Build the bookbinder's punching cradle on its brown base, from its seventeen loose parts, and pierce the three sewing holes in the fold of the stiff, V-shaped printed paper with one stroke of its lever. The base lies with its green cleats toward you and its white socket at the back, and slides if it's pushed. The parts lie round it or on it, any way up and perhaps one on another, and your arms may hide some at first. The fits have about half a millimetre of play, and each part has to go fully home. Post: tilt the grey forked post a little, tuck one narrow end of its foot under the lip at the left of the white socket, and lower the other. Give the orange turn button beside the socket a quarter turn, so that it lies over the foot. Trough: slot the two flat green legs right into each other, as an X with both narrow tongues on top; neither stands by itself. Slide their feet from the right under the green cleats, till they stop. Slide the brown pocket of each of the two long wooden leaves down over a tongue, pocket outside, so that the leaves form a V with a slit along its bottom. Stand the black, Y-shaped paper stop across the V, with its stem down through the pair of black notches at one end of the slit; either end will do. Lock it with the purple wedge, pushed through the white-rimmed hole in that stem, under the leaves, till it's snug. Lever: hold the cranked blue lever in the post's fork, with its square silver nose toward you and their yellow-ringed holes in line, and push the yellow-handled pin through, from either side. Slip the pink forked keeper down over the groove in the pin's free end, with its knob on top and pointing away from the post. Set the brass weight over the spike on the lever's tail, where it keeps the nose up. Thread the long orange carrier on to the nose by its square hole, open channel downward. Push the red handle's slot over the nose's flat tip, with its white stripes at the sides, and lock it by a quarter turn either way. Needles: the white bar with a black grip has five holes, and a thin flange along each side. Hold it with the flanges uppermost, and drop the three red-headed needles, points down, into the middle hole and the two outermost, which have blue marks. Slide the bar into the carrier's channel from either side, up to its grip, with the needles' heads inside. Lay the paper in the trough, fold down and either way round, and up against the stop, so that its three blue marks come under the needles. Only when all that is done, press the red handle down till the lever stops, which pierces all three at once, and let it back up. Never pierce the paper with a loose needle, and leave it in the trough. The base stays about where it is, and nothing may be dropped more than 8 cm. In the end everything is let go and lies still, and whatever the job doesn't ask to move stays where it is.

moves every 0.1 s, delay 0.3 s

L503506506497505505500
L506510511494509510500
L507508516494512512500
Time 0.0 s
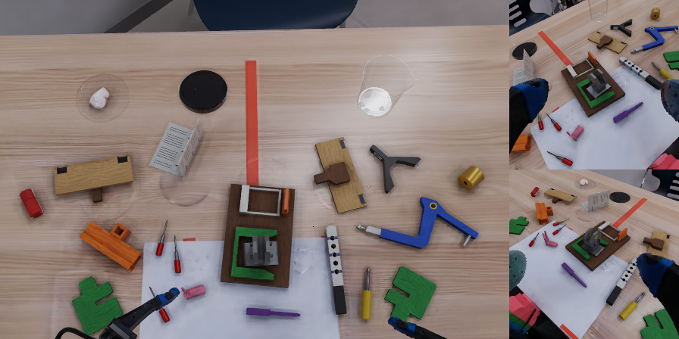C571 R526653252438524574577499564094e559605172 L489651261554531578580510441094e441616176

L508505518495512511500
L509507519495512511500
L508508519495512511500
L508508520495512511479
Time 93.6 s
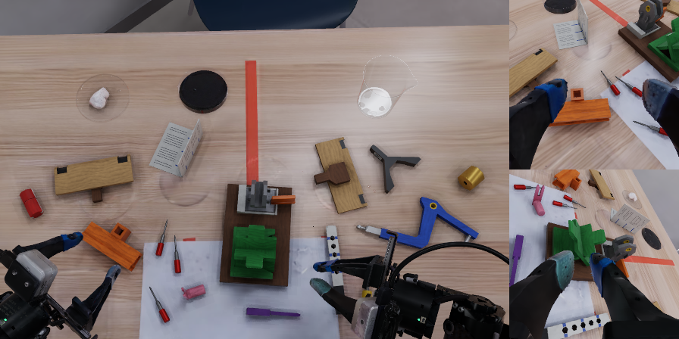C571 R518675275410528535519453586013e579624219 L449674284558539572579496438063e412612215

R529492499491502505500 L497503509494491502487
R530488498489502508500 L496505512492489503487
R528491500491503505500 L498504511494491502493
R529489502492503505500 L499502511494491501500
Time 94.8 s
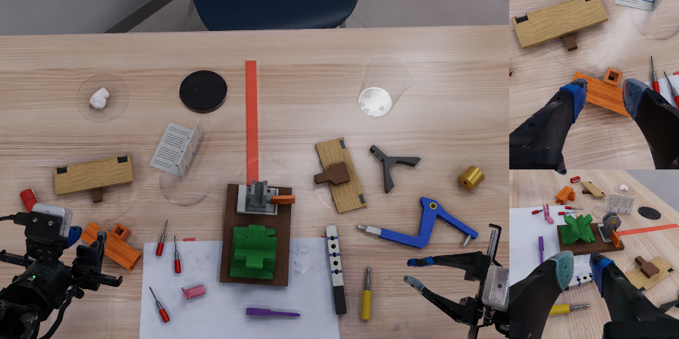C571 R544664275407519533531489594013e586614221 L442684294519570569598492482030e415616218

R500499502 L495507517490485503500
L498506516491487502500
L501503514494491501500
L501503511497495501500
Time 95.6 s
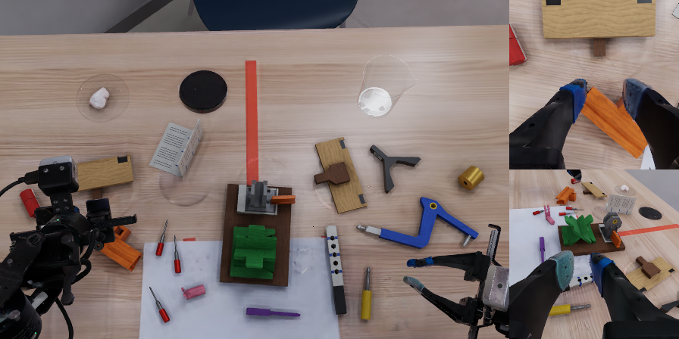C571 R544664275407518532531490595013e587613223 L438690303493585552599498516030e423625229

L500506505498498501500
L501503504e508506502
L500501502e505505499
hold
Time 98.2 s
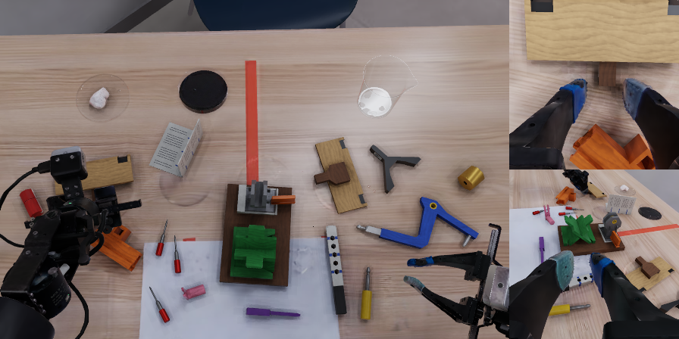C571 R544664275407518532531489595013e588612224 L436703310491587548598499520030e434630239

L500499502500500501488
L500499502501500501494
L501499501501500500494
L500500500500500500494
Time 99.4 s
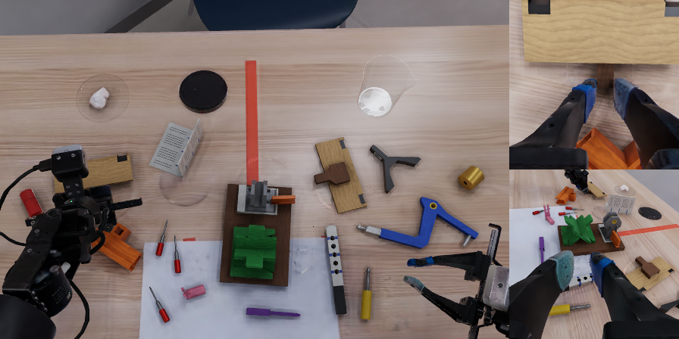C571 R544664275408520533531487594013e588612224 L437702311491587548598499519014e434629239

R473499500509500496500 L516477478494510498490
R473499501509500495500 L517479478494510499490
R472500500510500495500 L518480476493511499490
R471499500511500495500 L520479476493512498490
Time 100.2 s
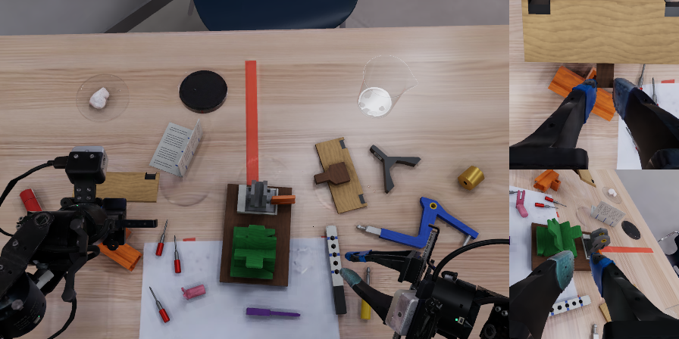C571 R524665277413525543527453584013e587613221 L450684299505593537600496498014e422622233

R466500501512500494500 L519479479495511498490e496497497
R461499501515500493500 L519478482495510498490e498498498
R459498501515500492500 L512483489498506498490
R460498503515501492500 L505487495
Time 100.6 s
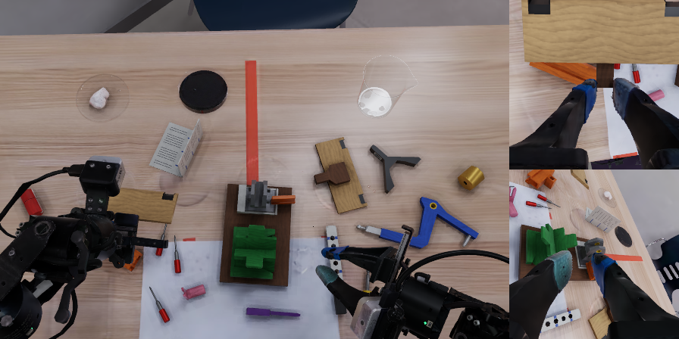C571 R516666279416527547523439576017e585617221 L456678290511596527599493486014e420620232

R460498504516501492500e476524498 L499489499
R460498504516501492500e473524499 L497490499
R461498503515501493500 L498493500
R462500502514501492500 L498496501
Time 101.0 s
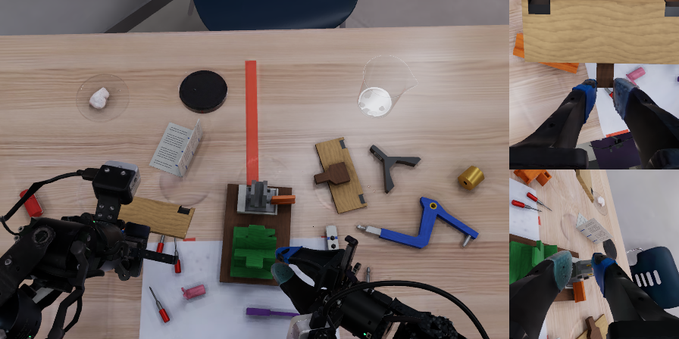C571 R502667279420528554514422561017e578624221 L461672286515596523597490478014e419619231

R476501502509501495500 L499498501
R480500502507501496500 L499498501
R481502504508501494500 L499498501
R477500502508500496500 L499498501
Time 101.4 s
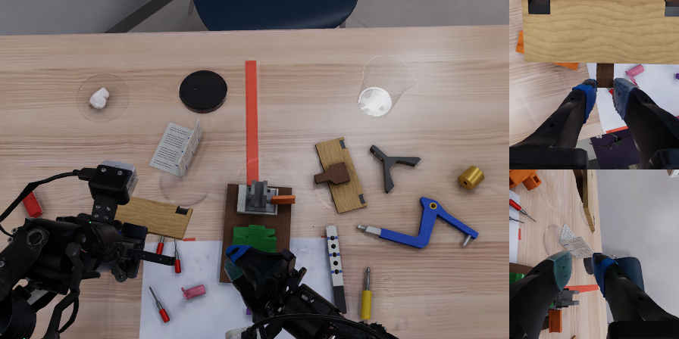C571 R487667280424524560505410543017e568632222 L461671285515596523597490478014e418618231

R483501501506500497500
R488502503504500497500
R490501504503500498500
R491501505
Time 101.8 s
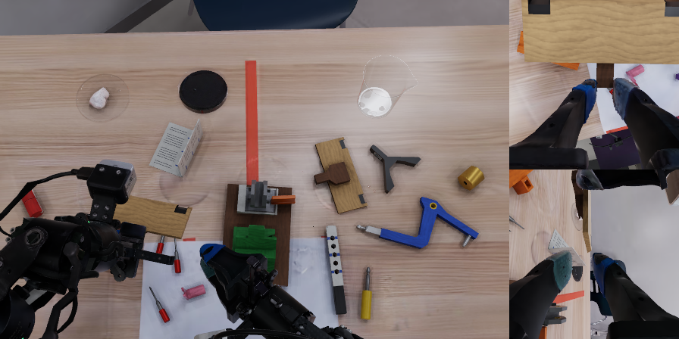C571 R480667281426522563498405532017e562635223 L460670285515596523597490479014e418618231

R492502504501500499500
R492502504
R492502503501500498500
R492502503
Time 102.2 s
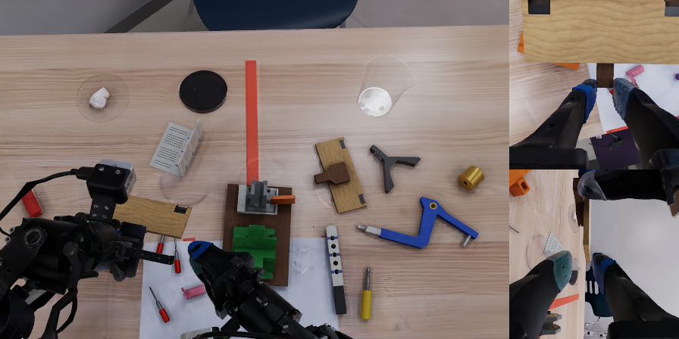C571 R477667283426521564497404529017e559637224 L460670285515596523597490479014e418618231

R495501501
R497501500
hold
hold
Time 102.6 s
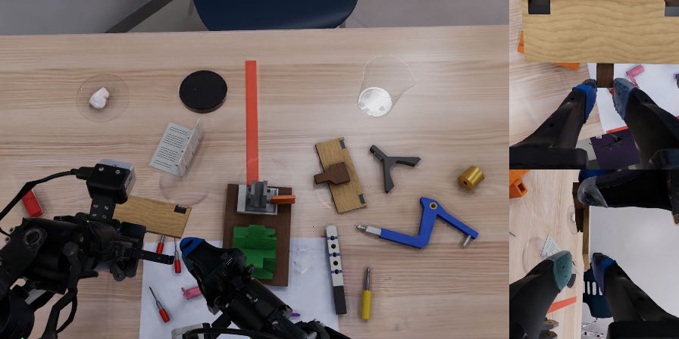C571 R474668284426521564496404527017e557637225 L460670285515596523597490479014e418618231

hold
hold
hold
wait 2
R495501506501501500500
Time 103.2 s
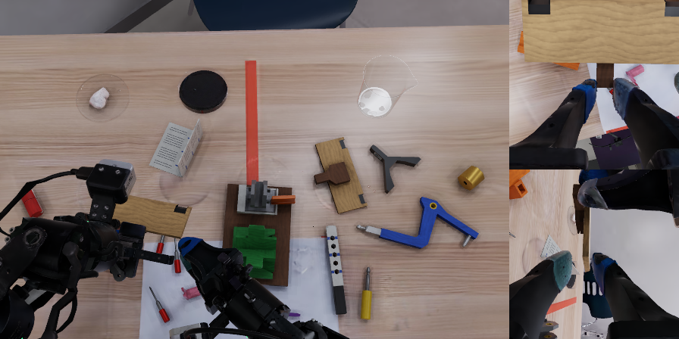C571 R474668284426522564496404527017e556637225 L460670285515596523597490479014e418618231

R491502511
R491500512
R493500510
R494500508
R494500507
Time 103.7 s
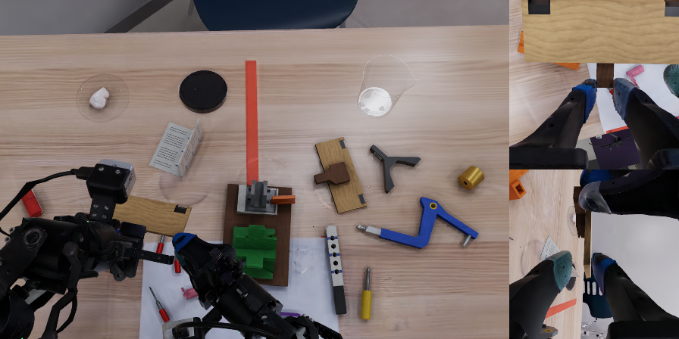C571 R472669286427522565495404527017e553638227 L460670285515596523597490479014e418618231

R495500506
R497500504
R496500504
R495500505
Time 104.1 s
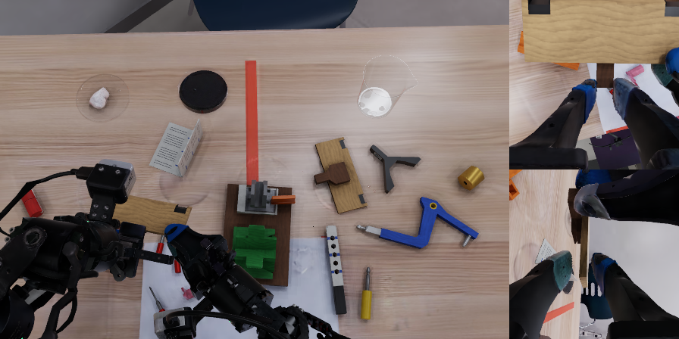C571 R469669289427522565495404526017e550638229 L460670285515596523597490479014e418618231

R496499504
R499499502
hold
R500498501500500502483
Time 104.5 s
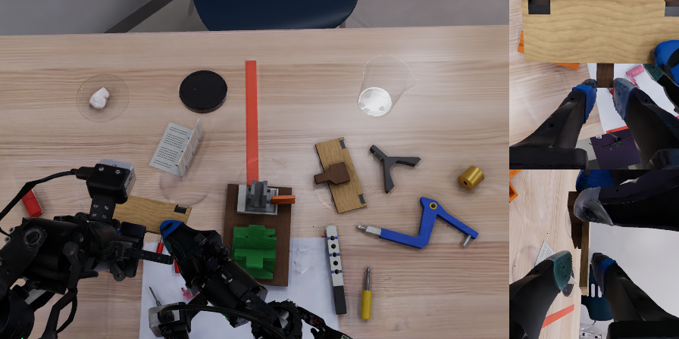C571 R467670290427522565494404527017e549639230 L460670285515596523597490479014e418618231

R500499501500500502483
R500500501500500500494
R501500501500500500495
R501500501500500500495
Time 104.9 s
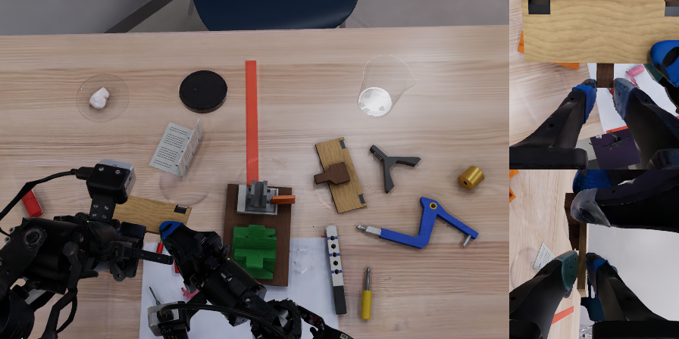C571 R467670290427521565496404526006e548639230 L460670285515596523597490479014e418618231

R501500501500500500495
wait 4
L501501500499500500514
L501501500499500500513
L500500500500501500510
hold
hold
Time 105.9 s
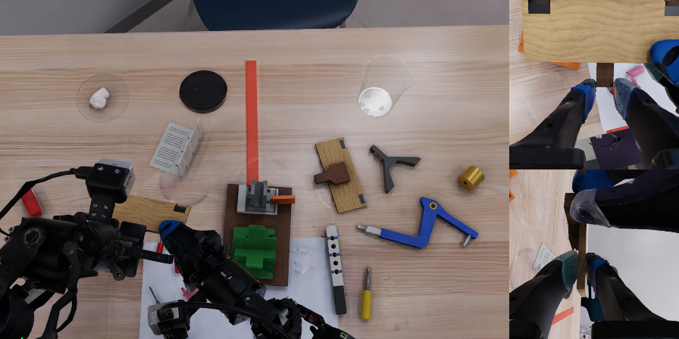C571 R467669291427521565496404527005e548639230 L460670286515596523597490479020e418618231

hold
L498489497
L496478494
R513503493495499502495 L495479495507504498500
R526505487489498503495 L494486497513507495500
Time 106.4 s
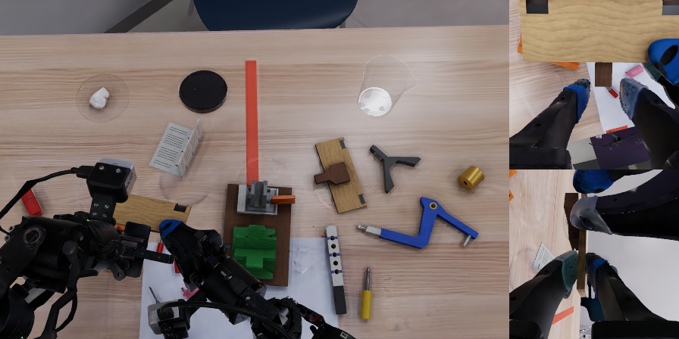C571 R467669291427521565496404527005e549639230 L460670285515596523597490478025e417618230

R522505489492499502495 L494496492507505497500
R520502488493498503495 L493503490504505498500
R524500484489496505495 L497503494508507496500
R529503487489497503495 L495503494508506497500
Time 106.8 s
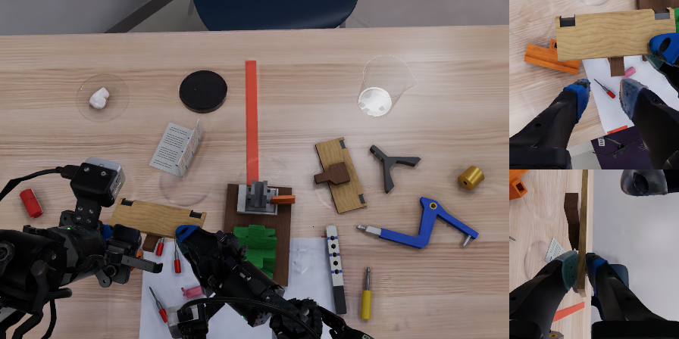C571 R475672288426526562496407535005e555637228 L459662284521592532595488471025e413612225

R529503487490498504495 L495505490506506497500
R529502484489497506495 L496504492508507496500
R528504485489497504495 L496504492507506496500
R528503486489497503495 L494506491507506497500
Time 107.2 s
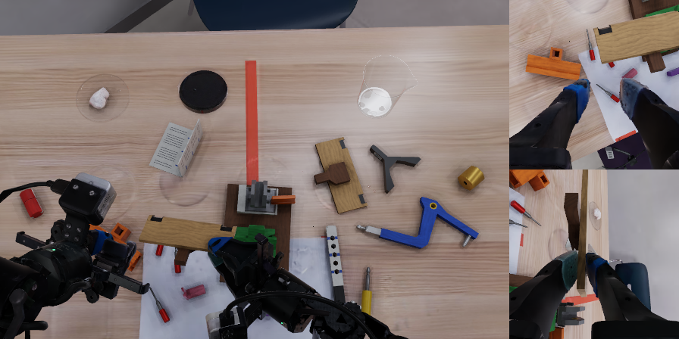C571 R483672284422530556500412547005e564634226 L459662283530587540592486462025e410608220

R528501484489497505495 L493506493508506496500
R527503486490498503495 L492507493506505498500
R522504488491498502495 L492507492508506497500
R518502489493497503495 L495505492510508495500
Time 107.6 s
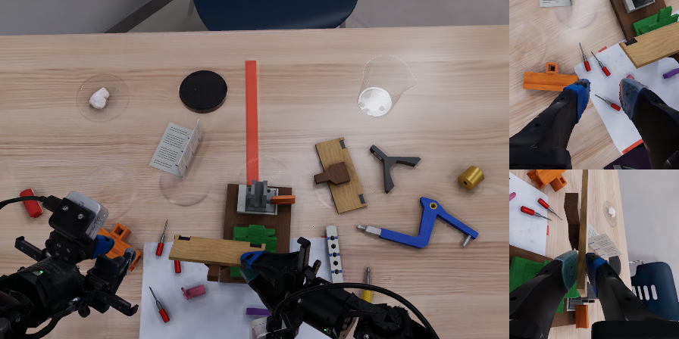C571 R496674278418533547504422562005e573629223 L459662282542576550585486450025e408601216

R514503492495498502495 L494507491505506498500
R508506496497500501495e500500495 L495507491506506497500
R503506499 L497504494511508494500
R500508500 L495507491511509494500
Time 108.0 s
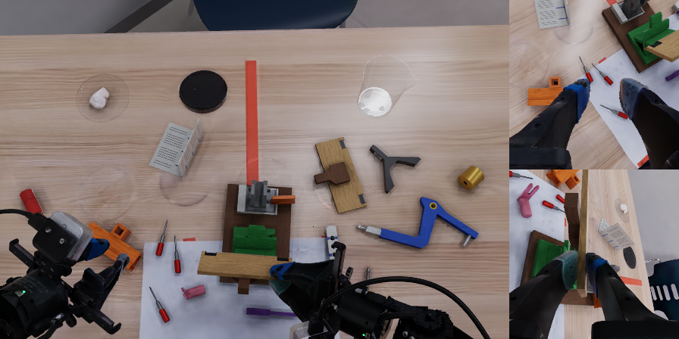C571 R503674275416534542504427569005e577625221 L458663281549567555581488442025e407598215

R498508499 L495507491511509493500
R498505499 L496506492512509492500
L496506493512508493500
R498498500 L497505495512508493500
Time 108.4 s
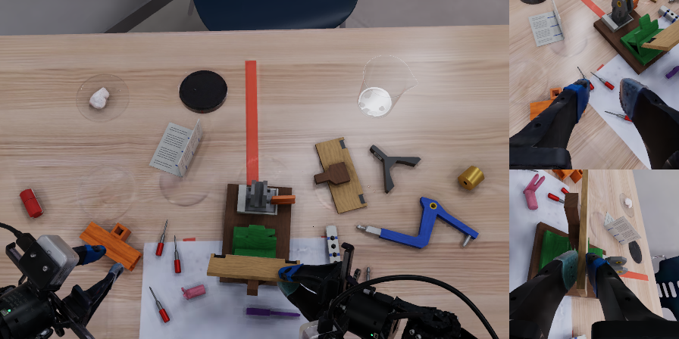C571 R505677275416535541505429571005e577625220 L457663279561554558571494430025e407599214

R498498500 L498504496513508492500
L497503498514508492500
L497503498514508492500
L497502499514508492500
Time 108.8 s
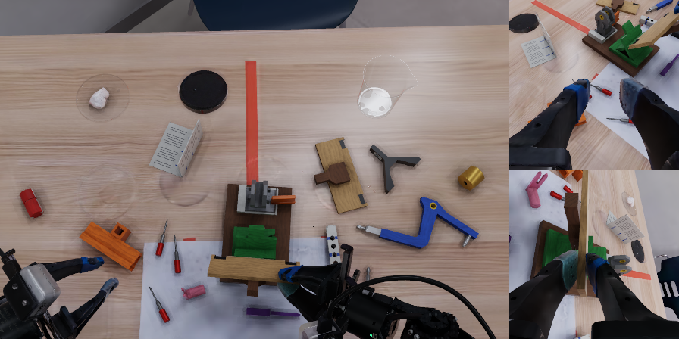C571 R505678275416535541505430571005e577626220 L455665275574537556560501420025e409605213

L498502500514508492500
L500502502508504495500
L501501505503500498500
L501499502
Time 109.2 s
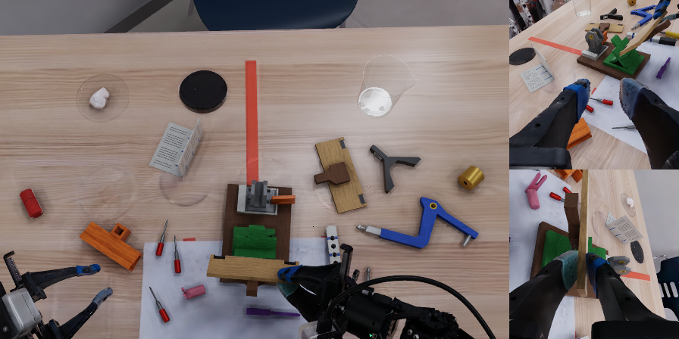C571 R505678275416535541505429571005e577626220 L454666272584518551549512414025e413614214

hold
hold
hold
R500501500
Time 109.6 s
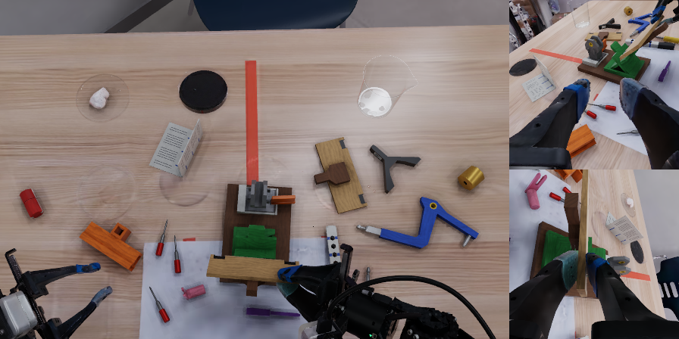C571 R505678275416535541505429570005e576626221 L454666273586513550548514414025e415617216

R499503500
R500507500
R500508501
R501507501
R501505502
R501506502
R501506504
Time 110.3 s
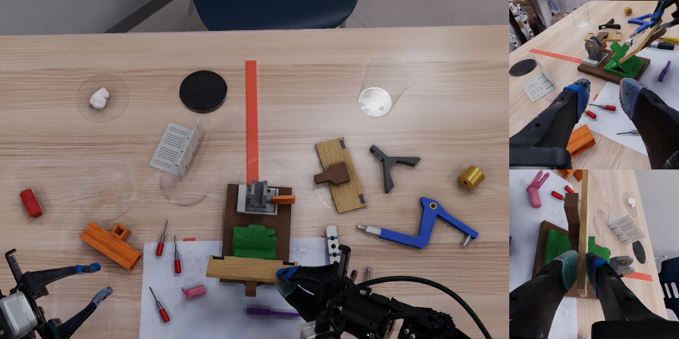C571 R505680275416535541505429570005e575627221 L454666273586513550548514414025e415617216

R501506504
R501504503
R501502501
hold
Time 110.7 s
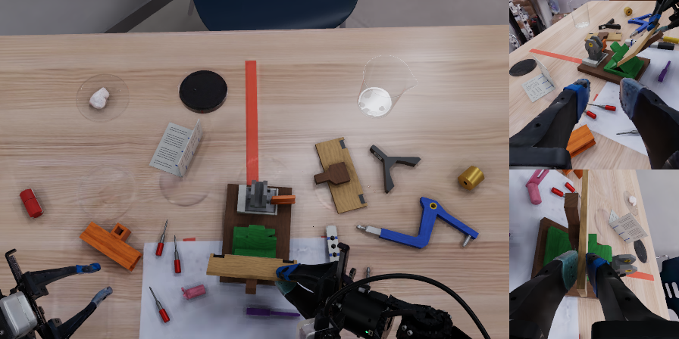C571 R505682276416534541505429570005e574628222 L454666273586513550548514414025e415617216

hold
R501503502500499500495
R501505504
R501506505500499500495
R500506505
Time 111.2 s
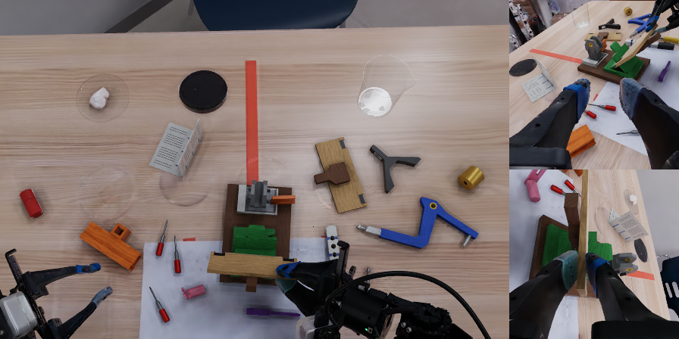C571 R505682277416534541505429570005e573629222 L454666273586513550548514414025e415617216

R500506506
R500505505
R500503502
hold
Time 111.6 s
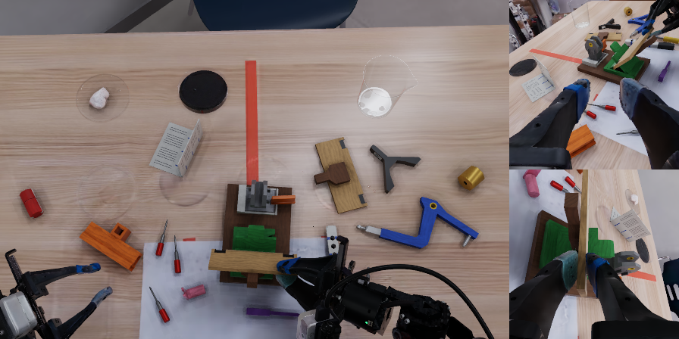C571 R505684279415534540505429570005e572630224 L454666273586513550548514414025e415617216

hold
hold
R500501501500500499514
R500501501500500499508
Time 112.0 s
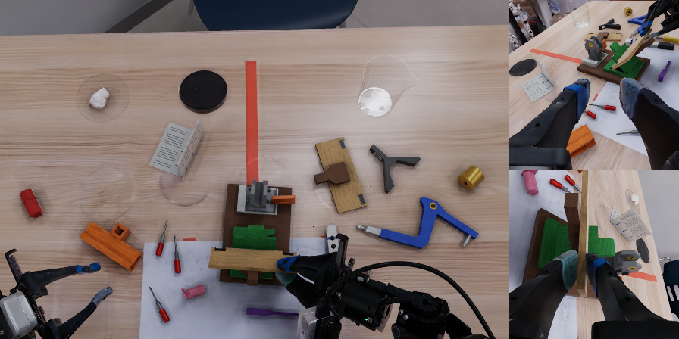C571 R505685279415534539505429570005e571630225 L454666273586513550548514414025e415617216

R500500500500500500505
hold
hold
hold
hold
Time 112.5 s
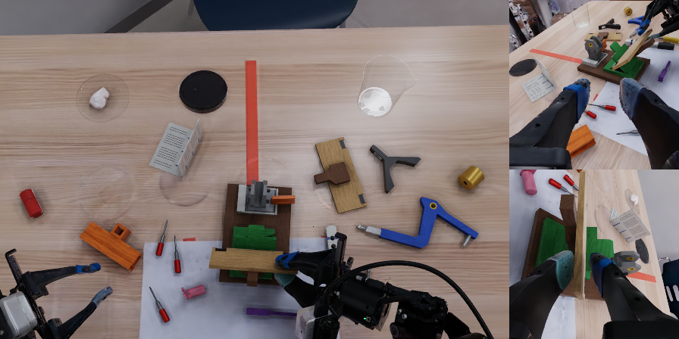C571 R505685280415534540504429570013e572629224 L454666273586513550548514414025e415617216

R504493491
R508485483499501500500
R517487488495506500500
R523493499491512501500
R526499508490514501500
R526502510489514501500
R526504513489515501500
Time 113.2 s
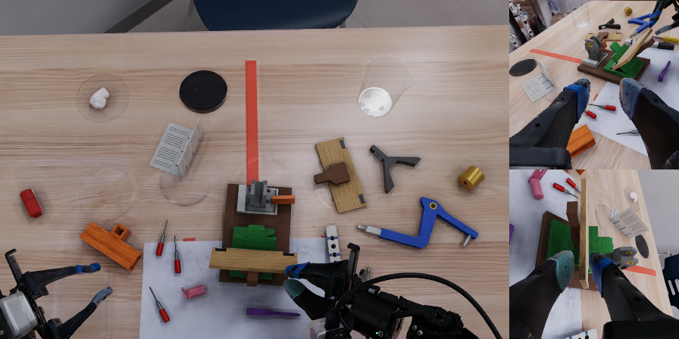C571 R509681276417536543508432573013e576626221 L454666273586513550548514414025e415617216

R525504513489515501500
R522504511489515501500
R521503512489515501500
R519503512489515502522
